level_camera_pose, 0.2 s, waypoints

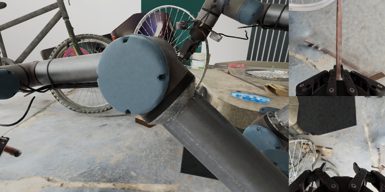R 166 89 792, -40 88 23, -51 -1 -86, 88. L -476 368 450, 0 100 0, -94 0 -35, 16. Camera 501, 0 30 95, 100 0 0
R541522448460588523449499414088 L381592362500600500406500465016

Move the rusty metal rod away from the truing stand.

L380604340500600500402500478000
